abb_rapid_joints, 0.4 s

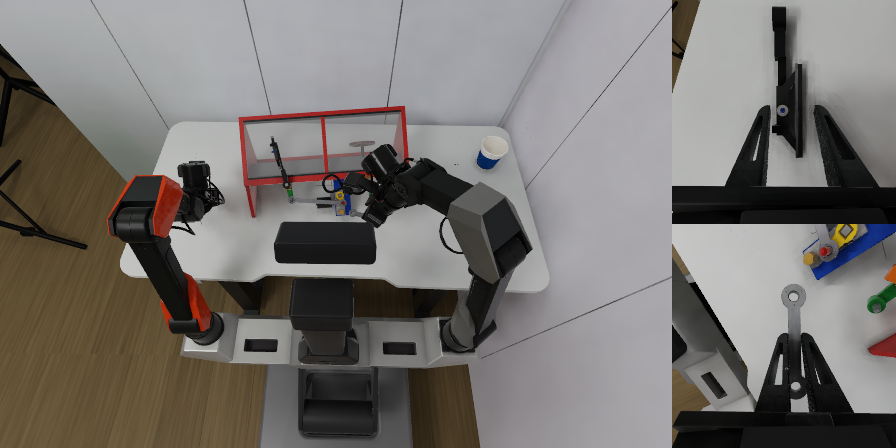R joints 39 105 -79 44 10 -24, 250 -90 138, 19 37 -91, 91 -41 3, 10. L joints 2 110 -35 -30 21 2, 374 405 29, 66 41 -63, 29 -91 -29, 37. Camera -194 -37 892, 48 3 -87, 4 -100 -2
T_ROB_R: MoveAbsJ [38.5,104.6,-79.4,43.8,9.8,-24.1], vmax, fine, tool0;
T_ROB_R: g_MoveTo 10.5;
T_ROB_L: MoveAbsJ [1.8,109.8,-34.6,-29.9,21.5,1.8], vmax, fine, tool0;
T_ROB_L: g_MoveTo 36.7;

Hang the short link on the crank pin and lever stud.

T_ROB_R: MoveAbsJ [35.3,103.1,-74.1,35.8,15.9,-42.1], vmax, fine, tool0;
T_ROB_R: g_MoveTo 0.0;
T_ROB_L: g_MoveTo 37.1;
